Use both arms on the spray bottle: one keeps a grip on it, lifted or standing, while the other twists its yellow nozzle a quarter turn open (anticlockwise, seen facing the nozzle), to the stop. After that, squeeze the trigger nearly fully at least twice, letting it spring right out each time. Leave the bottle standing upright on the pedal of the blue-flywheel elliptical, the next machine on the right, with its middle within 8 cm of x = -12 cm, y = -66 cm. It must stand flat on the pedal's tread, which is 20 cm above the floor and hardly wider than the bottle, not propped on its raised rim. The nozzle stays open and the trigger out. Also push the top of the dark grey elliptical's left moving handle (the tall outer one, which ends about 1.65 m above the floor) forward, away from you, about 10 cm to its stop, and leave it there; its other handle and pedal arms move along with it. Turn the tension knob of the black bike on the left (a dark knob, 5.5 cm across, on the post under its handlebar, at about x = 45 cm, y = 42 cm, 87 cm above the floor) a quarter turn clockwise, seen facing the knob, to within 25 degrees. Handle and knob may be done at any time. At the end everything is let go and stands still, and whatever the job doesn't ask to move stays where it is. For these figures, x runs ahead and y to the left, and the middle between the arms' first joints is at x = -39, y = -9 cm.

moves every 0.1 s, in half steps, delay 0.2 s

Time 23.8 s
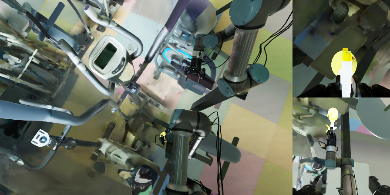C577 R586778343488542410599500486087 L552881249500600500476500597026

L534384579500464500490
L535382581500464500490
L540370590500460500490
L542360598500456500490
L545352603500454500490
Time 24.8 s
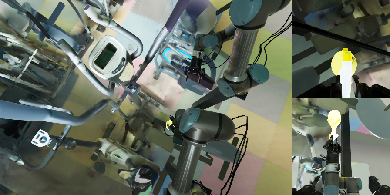C577 R586778343488542410599500486087 L563845275500600500440500580026

L534388579502466499490
L535384581502464499490
L537382585500464500490
L542370593500460500490
L544358601500456500490
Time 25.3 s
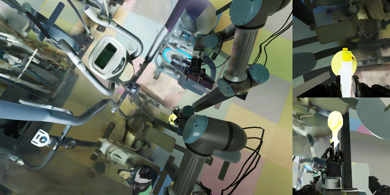C577 R586778343488542410599500486087 L568827287500600500425500566026

L536388578500466500490
L535384581500464500490
L537380585500464500490
L542368593500460500490
L544356601502456499490
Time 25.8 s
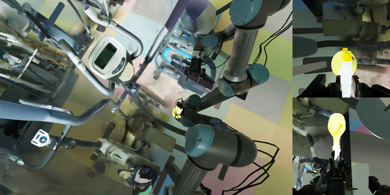C577 R586778343488542410599500486087 L573807301500600499412500548026

L537386580502466499490
L538384582502464499490
L539380584500464500490
L542368593500460500490
L534394575500468500490
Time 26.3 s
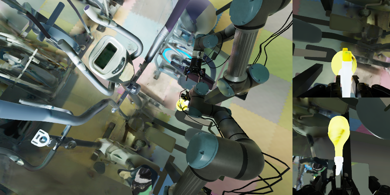C577 R586778343488542410599500486087 L579789314500600500404500529026

L525424555500478500490
L517454532502488499490
L511476517502494499490
L508488510
L507494505
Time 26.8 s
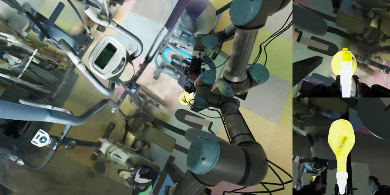C577 R586778343488542410599500486087 L582775324500600499401500515026

L506496503
L503498501
hold
hold
hold
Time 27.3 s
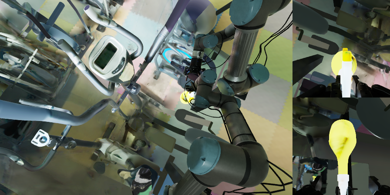C577 R586778343488542410599500486087 L583773325500600500401500514026

hold
R493514474
R483540418
R476562360
R478564343
R485550373
R493530413
R498516451
R500508475
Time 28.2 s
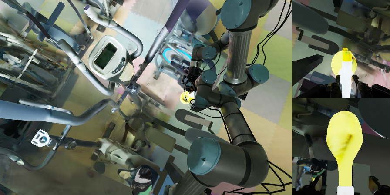C577 R583785327488543410599500486087 L583774325500600500401500514026

R500504488
R501502493
hold
hold
hold
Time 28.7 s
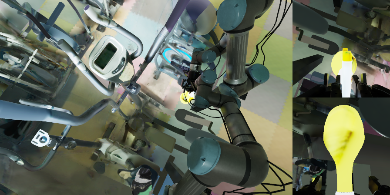C577 R583787322488543410599500486087 L583774325500600500401500514026

hold
hold
R498500501500500500465
R498502501500500500465
R498504501500500500465
R497504499
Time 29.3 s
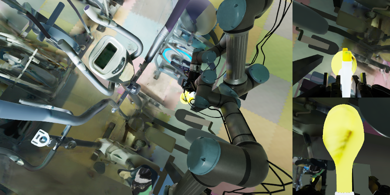C577 R583787322488542410599500486087 L583774325500600500401500514026

R497504499500500500460
R497502499500500500460
R500502500500500500460
R500502500500500500460
R500502500500500500460
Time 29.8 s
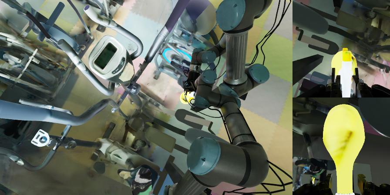C577 R583787322488542410599500486048 L583774325500600500401500514026

R500500500500500500470
R500500500500500500470
R500500500500500500470
hold
L500500500500500500523
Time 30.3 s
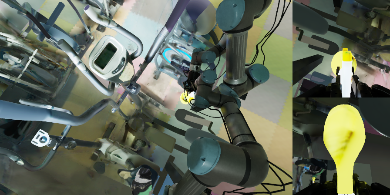C577 R583787322487542410599500486030 L583774325500600500401500514026

L500498500500500500523
L500498500500500500523
L500498500500500500523
L501502497517500498521
L501506493532500496505
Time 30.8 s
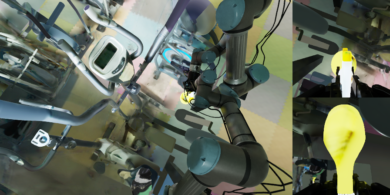C577 R583787322487542410599500486030 L583774325500600500401500514035

L500510488546500493500
L501510486557500492500
L500510484563500491500
L499510482566500491500
L498508480568500490500
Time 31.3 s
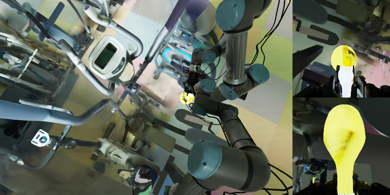C577 R583788322487542410599500486030 L583775325503598517401500514048

L498508480568500490500
L497508479566500491500
L497506479566500491500
L496498477566500491500
L496492475567500489500
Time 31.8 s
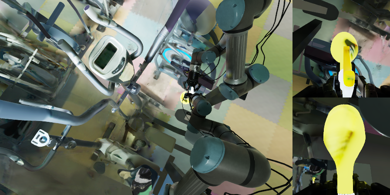C577 R583787322487542410599500486030 L583776323507586551401500514048

L496486475568500490500
L496482472568500490500
L496480472566500491500
L496480472566500491500
L495480471566500491500
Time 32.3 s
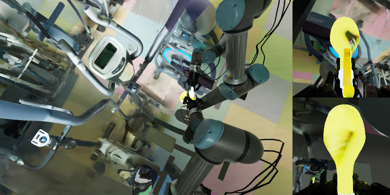C577 R583787322487542410599500486030 L583775320511562577401500514048

L495480471566500491500
L496480472568500490500
L496480472568500490500
L495480471568500490500
L495482471568500490500
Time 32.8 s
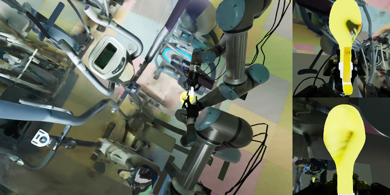C577 R583787322487542410599500486030 L582771317513531594401500514048

L496488475551500493500
L497494481534500495500
L498498488519500497500
L499500494508500498500
L500502496
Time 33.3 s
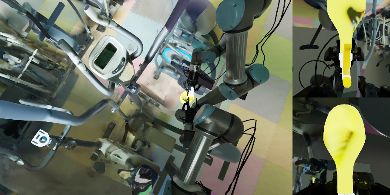C577 R583787322487542410599500486030 L582768314514501599401500514048

hold
hold
hold
hold
hold
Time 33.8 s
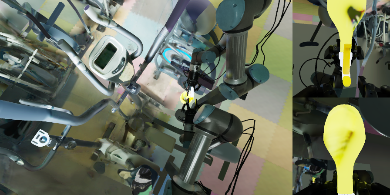C577 R583787322487542410599500486030 L582768313514499599401500514048

L498498501499500503484
L498496501499500503484
L499496503499500503475
L499494503499500503475
L499496503500500500461
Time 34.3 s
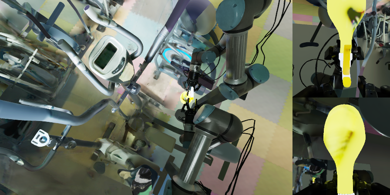C577 R583787322487542410599500486030 L582768313514499599401500514043

L498496501500500500469
L498496501500500500474
L498498501500500500478
L500498500500500500486
L500498500502500499486
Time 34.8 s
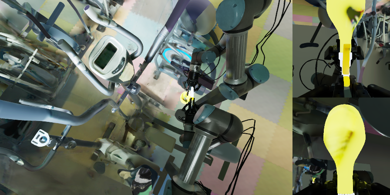C577 R583787322488542410599500486030 L582768313514500599401499514015

L500498500502500499486
hold
L500498500495500453490
L499498498487500405490
L499500498481502360490
L499500498476502331490
L499500498474502316490
L500500500472502308490
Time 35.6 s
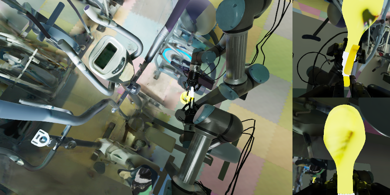C577 R583787322487542410599500486030 L582768313514499599404523514015

L500500500471502301490
L502500499469502293490
L502500499476500335490
L502502499481500374490
L502502499487500414490
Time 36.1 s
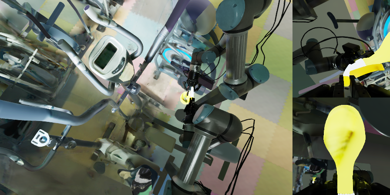C577 R583787321487542410599500486030 L582768313514499599456589507015

L502502499494500451490
L501502497496500477540
L503502496499500489540
L502502492500500496540
L503502489499502498540
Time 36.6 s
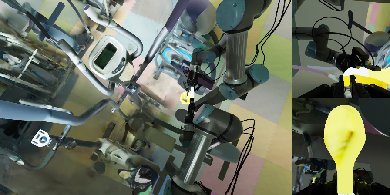C577 R583787321487542410599500486030 L581768313514500599508600499015

L502512487499500498540
L500522484497500499540
L501530490498500501538
L502534495498500501534
L503530505499500503530
